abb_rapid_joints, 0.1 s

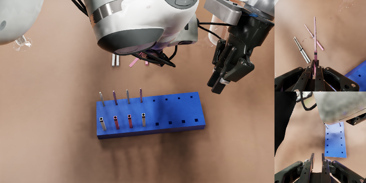R joints -12 25 46 -120 23 123 -78, 363 -135 158, -50 40 -77, 87 20 -46, 22. L joints -65 38 15 -97 23 135 -30, 497 38 99, 36 20 -91, -55 -74 -39, 6. Camera 6 0 706, 52 6 -85, 5 -100 -5
T_ROB_R: MoveAbsJ [-12.1,25.5,46.4,-120.4,22.9,123.3,-77.7], vmax, fine, tool0;
T_ROB_R: g_MoveTo 22.5;
T_ROB_L: MoveAbsJ [-64.9,38.3,15.2,-96.8,22.9,135.2,-29.9], vmax, fine, tool0;
T_ROB_L: g_MoveTo 6.3;

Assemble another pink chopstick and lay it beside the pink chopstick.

T_ROB_R: MoveAbsJ [-13.0,26.4,47.6,-121.8,25.4,127.3,-80.8], vmax, fine, tool0;
T_ROB_R: g_MoveTo 22.2;
T_ROB_L: MoveAbsJ [-60.3,41.4,13.0,-91.8,17.6,133.9,-27.3], vmax, fine, tool0;
T_ROB_L: g_MoveTo 0.0;
